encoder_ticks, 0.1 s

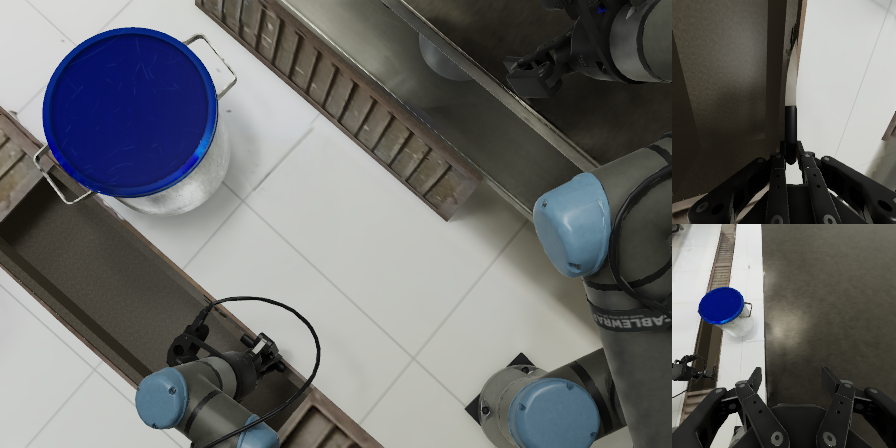R joints -109 -74 -78 -92 98 -18, 377 -433 568, 48 -2 -88, -1 -100 2, 87. L joints -77 -92 -136 -57 70 5, 349 49 36, -14 -40 -90, 22 -90 37, 19. Camera 282 -38 1436, 11 -11 -99, -69 -73 0
803,1210,1155,1001,3168,1846,87,1171,1003,495,1395,2844,2107,19

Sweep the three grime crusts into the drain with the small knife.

803,1210,1155,1001,3168,1846,87,1176,1029,493,1330,2927,2261,0
